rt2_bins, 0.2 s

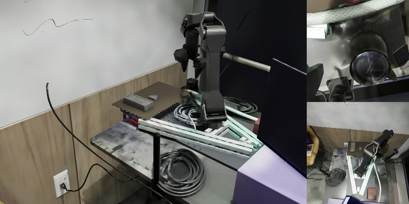R 270 -207 116, -1 0 -100, 97 -26 -1, 86. Camera -514 864 698, 60 -63 -49, -72 -69 0

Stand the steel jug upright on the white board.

0 127 118 127 130 127 142 1
